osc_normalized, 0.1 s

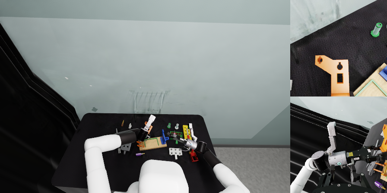R 487 -110 228, 30 94 16, 36 5 -93, 33. L 559 59 97, 55 -12 -82, -41 -90 -14, 40. Camera -79 65 1197, 70 2 -71, 5 -100 3

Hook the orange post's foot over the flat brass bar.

[0.001, 0.046, 0.020, 0.101, -0.001, -0.011, 0.00, -0.034, -0.024, 0.038, -0.088, -0.060, -0.031, 1.00]
